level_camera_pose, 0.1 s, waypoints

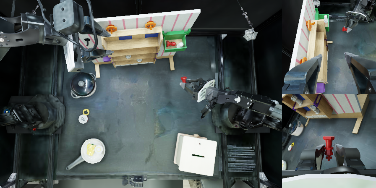R 204 714 121, -73 61 32, 68 58 44, 18. L -83 425 179, 81 57 14, 15 2 -99, 39. Camera 855, 1 99 11, 100 -1 0
R551678280427561532568558544018 L479606295581557514515502401039

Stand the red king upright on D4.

R549676281424554536565567536000 L480606294582556512514502401039
